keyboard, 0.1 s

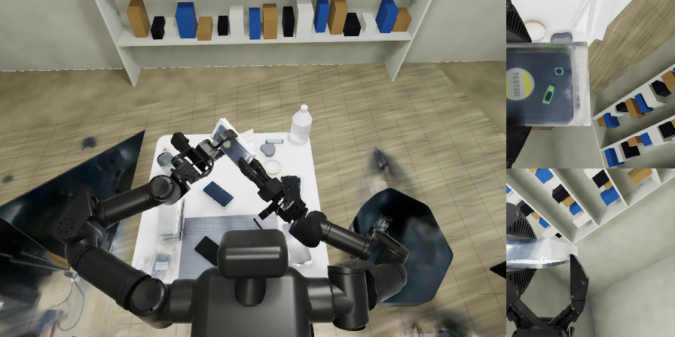R -45 893 636, -65 -26 71, -54 -50 -68, 32. L -99 870 701, 51 48 71, 53 -83 18, 92. Camera 1227, -1 83 56, 100 2 0

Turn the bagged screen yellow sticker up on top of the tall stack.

R> z39 L> a1 f1 x42
